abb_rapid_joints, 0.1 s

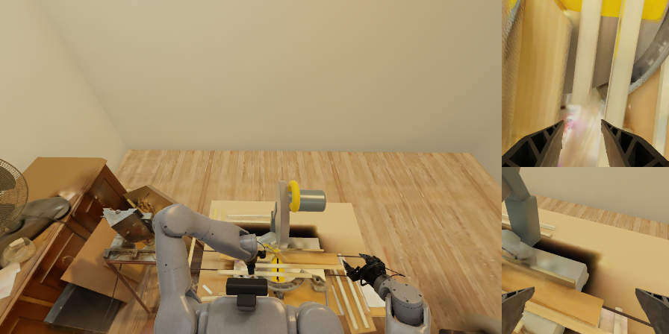R joints 14 57 -8 -127 53 33 49, 249 -419 299, 76 25 -60, 33 -94 2, 78. L joints -28 -76 44 -120 -111 41 10, 273 5 128, 6 -9 -99, -99 -12 -5, 29. Camera -80 -26 1239, 66 4 -75, 3 -100 -2
T_ROB_R: MoveAbsJ [13.6,57.0,-7.9,-126.9,53.2,32.7,48.7], vmax, fine, tool0;
T_ROB_R: g_MoveTo 78.4;
T_ROB_L: MoveAbsJ [-27.9,-76.1,43.7,-120.4,-110.8,40.7,10.4], vmax, fine, tool0;
T_ROB_L: g_MoveTo 28.5;

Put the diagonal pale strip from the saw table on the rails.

T_ROB_L: MoveAbsJ [-21.8,-82.1,40.2,-117.8,-106.3,39.6,8.5], vmax, fine, tool0;
T_ROB_L: g_MoveTo 29.7;
